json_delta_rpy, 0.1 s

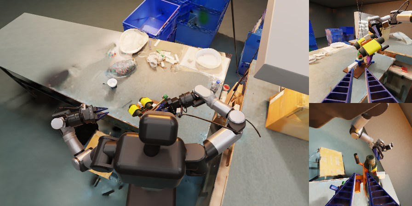R 281 -15 291, -45 86 -23, 37 41 83, 25. L 278 306 268, 39 -92 4, -92 -39 2, 26. Camera -172 -22 1221, 49 3 -87, 8 -100 1

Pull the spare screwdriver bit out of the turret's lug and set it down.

{"done": true}
